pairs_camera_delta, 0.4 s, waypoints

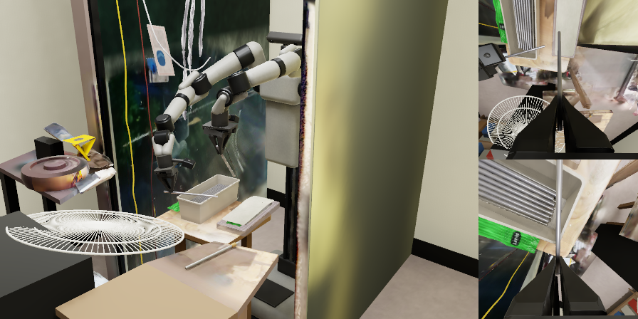R -253 109 1835, 16 95 26, -16 29 -94, 7. L -63 -29 1650, 0 94 34, 91 14 -40, 7. Camera 853, 0 -94 -34

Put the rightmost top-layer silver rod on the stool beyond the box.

R: position x=-37 y=+5 z=-9 rotation rx=-1.5 ry=+23.7 rz=+9.5 grip=-7 | L: position x=+0 y=+0 z=+0 rotation rx=+0.0 ry=+0.1 rz=+0.0 grip=-7
